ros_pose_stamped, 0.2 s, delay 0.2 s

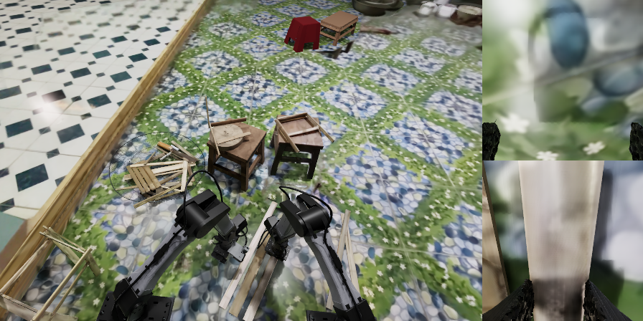R 290 -153 -262, -2 -2 -100, -39 -92 2, 36. L 281 78 -230, 1 1 -100, -92 40 0, 89. Camera -87 15 843, 65 2 -76, 8 -100 3
right_pose: {position: {x: 0.2898, y: -0.1532, z: -0.2622}, orientation: {x: 0.980, y: -0.201, z: -0.006, w: 0.010}}
right_gripper: {position: 0.0355}
left_pose: {position: {x: 0.2806, y: 0.0777, z: -0.2303}, orientation: {x: -0.547, y: 0.837, z: 0.002, w: 0.007}}
left_gripper: {position: 0.0886}

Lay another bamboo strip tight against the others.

right_pose: {position: {x: 0.2902, y: -0.1405, z: -0.2698}, orientation: {x: 0.979, y: -0.205, z: 0.001, w: -0.001}}
right_gripper: {position: 0.0220}
left_gripper: {position: 0.0891}
